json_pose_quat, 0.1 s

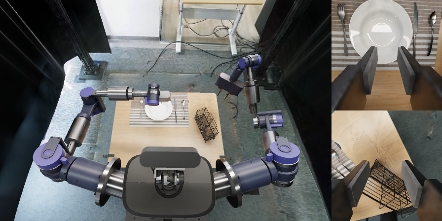R 544 -364 223, -6 11 -99, -52 -85 -7, 39. L 502 57 214, 28 -5 -96, 0 -100 5, 24. Camera -130 15 1315, 46 0 -89, 1 -100 1
{"right": {"position": [0.544, -0.364, 0.223], "rotation": [0.046, -0.961, 0.269, 0.043], "gripper": 0.039}, "left": {"position": [0.502, 0.057, 0.214], "rotation": [0.027, 0.990, 0.005, 0.139], "gripper": 0.024}}

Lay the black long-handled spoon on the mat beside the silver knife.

{"right": {"rotation": [0.046, -0.961, 0.269, 0.042], "gripper": 0.040}, "left": {"position": [0.496, 0.098, 0.242], "rotation": [0.009, 0.993, 0.003, 0.118]}}
